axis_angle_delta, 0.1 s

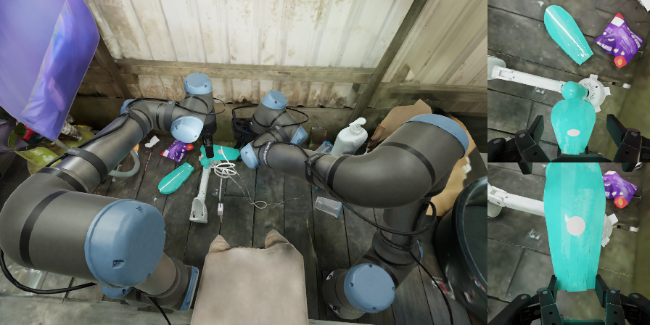R 487 49 110, -10 44 -89, 97 23 0, 54. L 460 157 185, -1 5 -100, 97 25 0, 87. Camera -81 -9 983, 52 3 -86, 5 -100 -1

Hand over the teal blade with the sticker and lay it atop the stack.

right position: 0.0 0.5 1.6; rotation: 0.01 0.81 0.59 1.8; gripper: 4.4
left position: 0.0 0.0 0.0; rotation: 0.06 -0.75 0.66 0.1; gripper: 8.7
